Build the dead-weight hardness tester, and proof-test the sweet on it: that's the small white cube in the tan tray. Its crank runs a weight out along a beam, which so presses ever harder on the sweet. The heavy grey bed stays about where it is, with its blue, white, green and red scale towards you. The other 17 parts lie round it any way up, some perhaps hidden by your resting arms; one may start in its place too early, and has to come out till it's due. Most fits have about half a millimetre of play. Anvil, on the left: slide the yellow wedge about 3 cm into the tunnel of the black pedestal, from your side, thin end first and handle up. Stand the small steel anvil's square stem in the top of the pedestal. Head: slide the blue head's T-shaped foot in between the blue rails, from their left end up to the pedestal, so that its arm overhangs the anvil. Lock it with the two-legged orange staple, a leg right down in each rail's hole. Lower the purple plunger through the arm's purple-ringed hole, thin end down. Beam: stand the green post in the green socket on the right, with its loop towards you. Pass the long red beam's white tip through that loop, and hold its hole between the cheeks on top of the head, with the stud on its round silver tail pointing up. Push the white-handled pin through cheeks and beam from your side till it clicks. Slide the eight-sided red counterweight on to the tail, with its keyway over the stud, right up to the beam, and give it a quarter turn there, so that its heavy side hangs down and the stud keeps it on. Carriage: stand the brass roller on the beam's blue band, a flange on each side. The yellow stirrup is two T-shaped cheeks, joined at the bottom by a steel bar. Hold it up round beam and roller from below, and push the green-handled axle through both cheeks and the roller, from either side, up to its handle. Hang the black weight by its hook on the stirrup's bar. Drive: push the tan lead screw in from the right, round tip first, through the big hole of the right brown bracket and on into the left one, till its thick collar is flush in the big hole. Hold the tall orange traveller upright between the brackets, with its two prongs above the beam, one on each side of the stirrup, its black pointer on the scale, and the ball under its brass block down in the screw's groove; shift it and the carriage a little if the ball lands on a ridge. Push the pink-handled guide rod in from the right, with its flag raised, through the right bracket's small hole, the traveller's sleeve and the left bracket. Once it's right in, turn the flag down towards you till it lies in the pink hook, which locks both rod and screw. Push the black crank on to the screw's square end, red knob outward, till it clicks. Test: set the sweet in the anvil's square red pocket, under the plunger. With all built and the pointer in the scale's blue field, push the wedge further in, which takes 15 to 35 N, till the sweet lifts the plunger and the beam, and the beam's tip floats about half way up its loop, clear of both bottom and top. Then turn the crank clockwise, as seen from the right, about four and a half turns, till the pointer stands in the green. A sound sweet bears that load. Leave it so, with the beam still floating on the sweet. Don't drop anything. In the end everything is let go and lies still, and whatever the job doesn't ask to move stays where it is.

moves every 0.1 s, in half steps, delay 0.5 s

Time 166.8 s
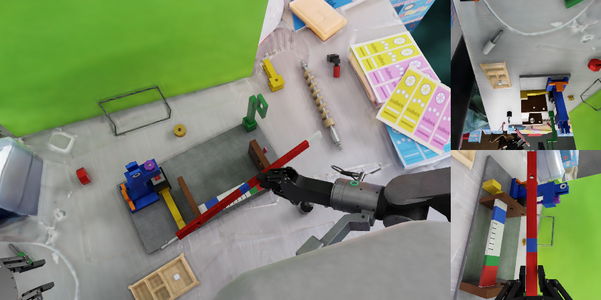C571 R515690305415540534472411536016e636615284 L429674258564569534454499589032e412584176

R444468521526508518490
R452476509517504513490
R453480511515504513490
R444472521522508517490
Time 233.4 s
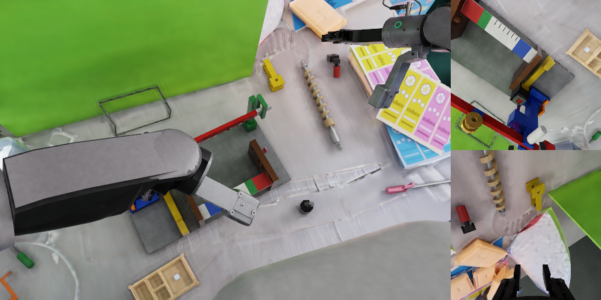C571 R555693385446572543416452475030e628610296 L467678301477595520466511407036e419579253

R468550497505494476500 L484498491498480487500
R453558488505492476500 L479496492498478485500
R456562485504492478500 L479498492498478485500
R458566486502494478500 L479498492498478485500
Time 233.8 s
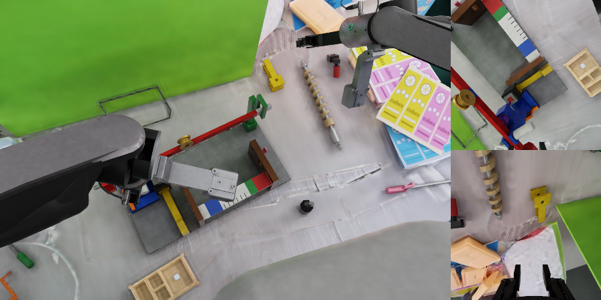C571 R543699385459580543410472468030e619612303 L461678299486598514487512402036e411581243

R462568487503494476500e427520522 L479498492498478487500
R470544489503494484500e447510516 L484496497500486492500
R485514495502498494500 L481496494501480488500
R497498503 L474496488499470481500
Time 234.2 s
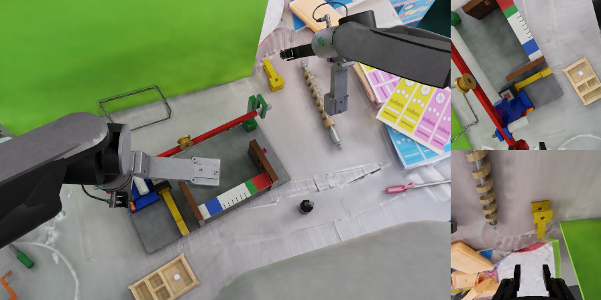C571 R537709384472584546408489463030e609616307 L458677296494599511502511401036e408584235

L467496484500466479500
L466496488502464480500
L467496486502464480500
L465496485503464482500
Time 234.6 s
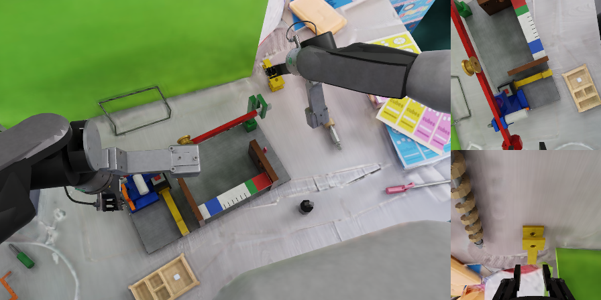C571 R532718382481587546408500461030e600620310 L454677294502600510517509402036e405586226

L465498485503464482500
L467498484501464482500
L465496485503464482500
L462496487503464482500
